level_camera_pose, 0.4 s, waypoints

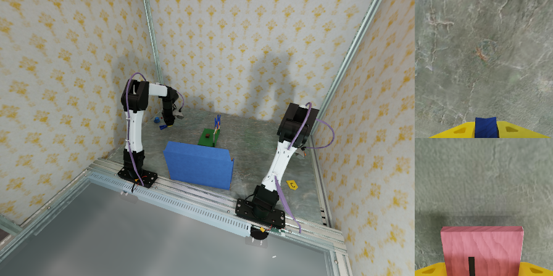R 411 677 652, -5 100 6, -33 4 -94, 39. L -256 636 911, -9 99 7, 41 10 -91, 11. Camera 710, 0 64 77, 100 0 0
R603669413495600506467504406039 L436659478491599507541510409011

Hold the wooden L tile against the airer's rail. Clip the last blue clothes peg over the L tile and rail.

R590657423488593534519535408034 L459639473510589544567527431006
